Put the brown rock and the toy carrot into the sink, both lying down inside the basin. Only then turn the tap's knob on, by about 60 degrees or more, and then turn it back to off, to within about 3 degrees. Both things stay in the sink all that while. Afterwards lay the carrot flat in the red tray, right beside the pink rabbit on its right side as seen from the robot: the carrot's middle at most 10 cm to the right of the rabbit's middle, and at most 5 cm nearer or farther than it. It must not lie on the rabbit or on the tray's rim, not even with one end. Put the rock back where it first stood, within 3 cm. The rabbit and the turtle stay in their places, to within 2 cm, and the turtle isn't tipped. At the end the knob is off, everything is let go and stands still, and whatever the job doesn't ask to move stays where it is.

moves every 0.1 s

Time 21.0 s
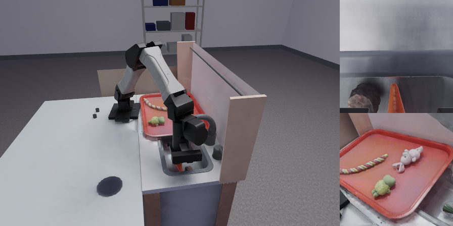C531 R508643396500599486401498486014

R501509499
R501507500
R500507501
R500507501
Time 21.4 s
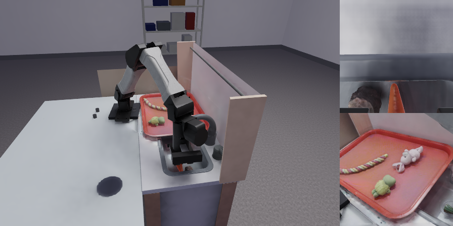C531 R508644395501599485401499486014

R500506501
R500504501
hold
R500499500500500500531
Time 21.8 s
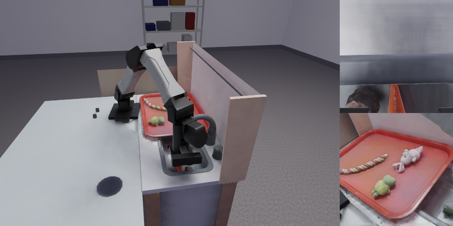C531 R508645396500599486401498486015

R501499500500500500532
R500499500500499500528
R500499500500499500507
hold
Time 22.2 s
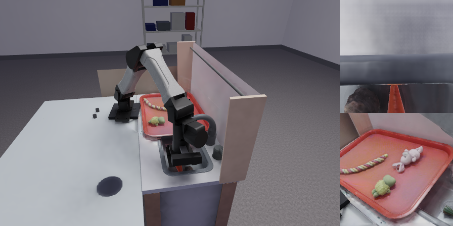C531 R508645396500599486401498486046

hold
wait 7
R503482496498500499500
R506464493496500497500
R506451493496499496500
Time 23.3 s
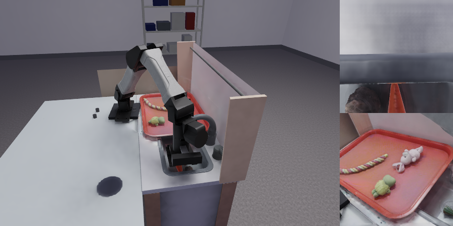C531 R508644396500599486401498486045

R505440494496499496500
R505425490496496492500
R504418488496493489500
R510418486493487484491
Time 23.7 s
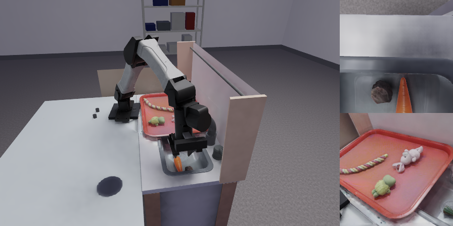C531 R511628392507598480402503481042

R515421487491482480491
R518433503490477480500
R523443518490474480500
R529457520487475480500
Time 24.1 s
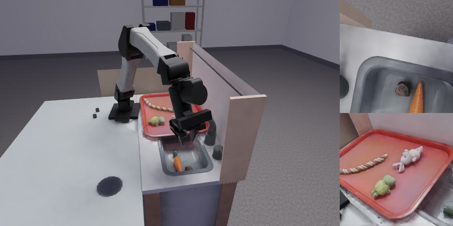C531 R515612391527593475409517463036

R534469516485476479500
R538483503484481481500
R538491492484486482500
R532491486485491485500
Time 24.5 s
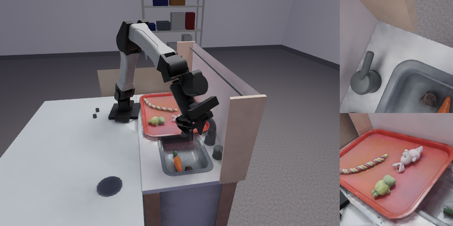C531 R524612395543586472419523446036

R527488486487494487500
R520485489490496489500
R513485493494497492500
R508488497496498494500
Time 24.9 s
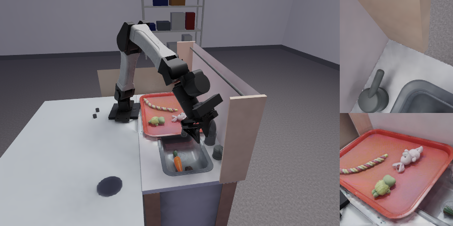C531 R528611392549580467422524442036

R505489500498498495500
R504489500498498496500
R503490501499498496500
R502491501499499497500
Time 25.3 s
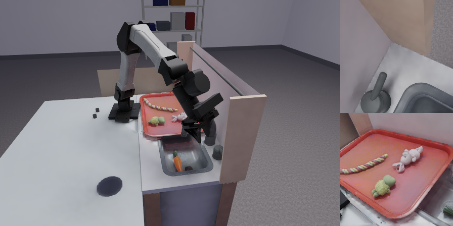C531 R529611392551579467423525441036

R501491501498499497500
R500492500
R500493499
R501495498
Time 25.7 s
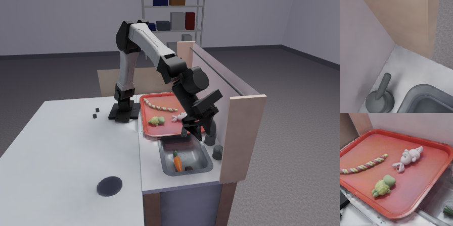C531 R530609392553577466425526440036

hold
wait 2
R502501497500502499500
R504501495499503498500
R511502488496504494500
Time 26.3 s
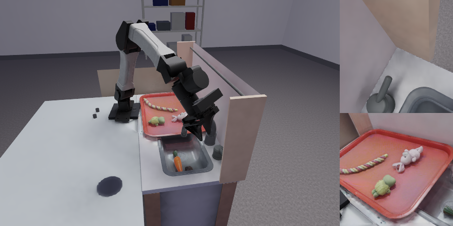C531 R531608391555576465425526439036

R517504482494506491500
R524508477492508488500
R529511472491509485500
R530517474492509485500
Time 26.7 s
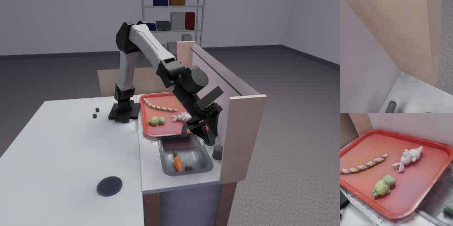C531 R536607385563564455426529439036

R529524478494508487500
R523530485497507491500
R519531490499506494500
R514531494500505496500
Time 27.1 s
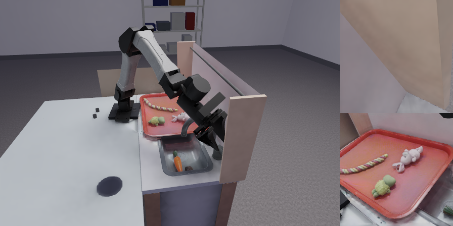C531 R543611382567554450428533439036

R511531496501505498500
R508532499502505500500
R505532500503504501500
R504530502504503501500
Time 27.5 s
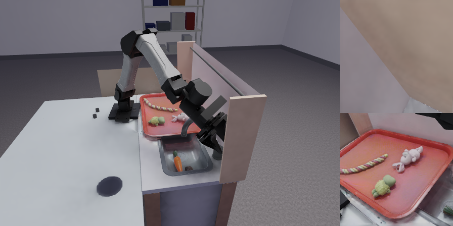C531 R546613381569551448429533438036

R502529503504502502500
R501527503504502502500
R501526503504502503500
R500526503505502503500
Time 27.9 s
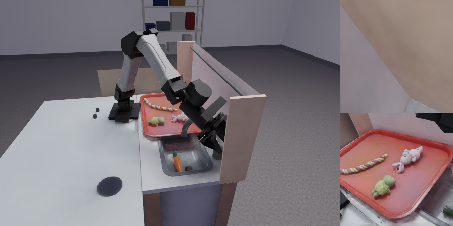C531 R546614381569550448429534438036

R500527503505502503500
R500526503505502503500
R500526502505502503500
R499523503505502503500
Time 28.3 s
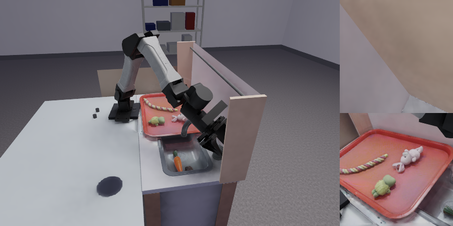C531 R546618381568553449428534439036

R499514502503502502500
R499504501501502501487
R499500500500501500487
hold
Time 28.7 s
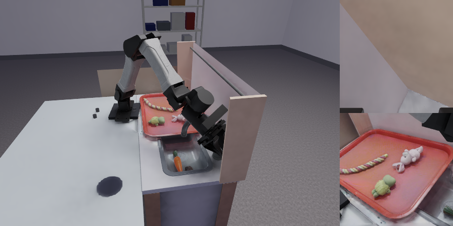C531 R547621382567554449427534440021

R497500499500500501505
R498499499
R498499499
R498499499
R500500502499498501500
R502501505498496502500
R505502511496490504500
R506503515494486506500
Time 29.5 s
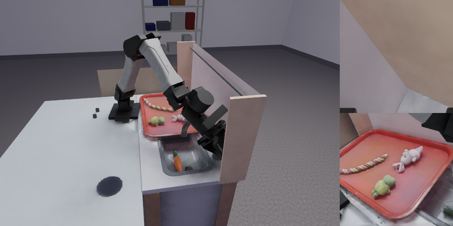C531 R547621382567554450428532439023

R509503521490475507500
R512503527487466508500
R510502528484460507500
R510501530482456506500
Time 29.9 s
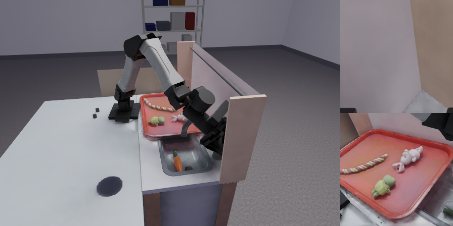C531 R549621386575553460444517419023

R508501531486459504500
R506501530489462502500
R503501526493470501500
R501501523495475500500
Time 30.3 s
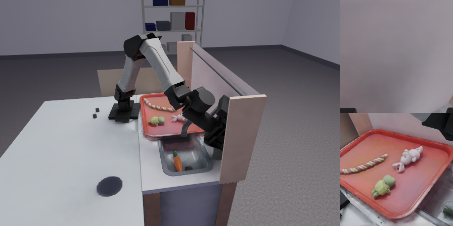C531 R551621391583550478471505404023

R500502519498482500500
R499502515500487500500
R498502512501491501500
R498503510502493501500
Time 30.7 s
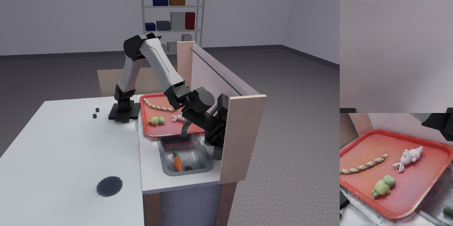C531 R552620393586549484480502402023

R497503509502495501500
R497503509503495501500
R497503507503496501484
R498502506502498501484
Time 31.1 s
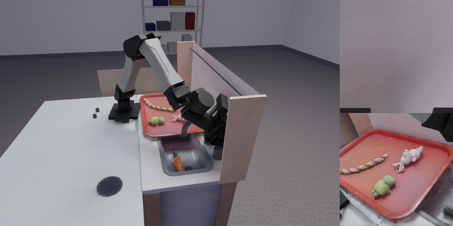C531 R551620394586549487484503401011

R499502506502499501495
R499502505
R498502504
R498502504
R499502504
R498502504
R498502503
R498502503
R498502503
R498502503
R498502503
R498502503
R498502503
R498502503
R498502503
R498502503
R498502503
R498502501502502501513
R498502499502504502513
